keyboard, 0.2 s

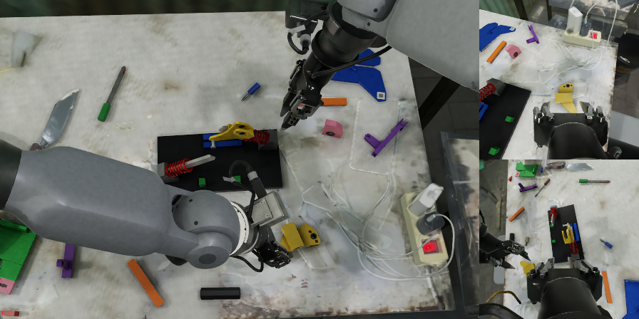R 79 809 382, -33 92 -21, 4 23 97, 32. L 81 924 199, 44 89 15, 37 -2 -93, 71. Camera 996, 0 94 35, 100 0 0

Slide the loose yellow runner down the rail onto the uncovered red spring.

L> d1 r1 s1
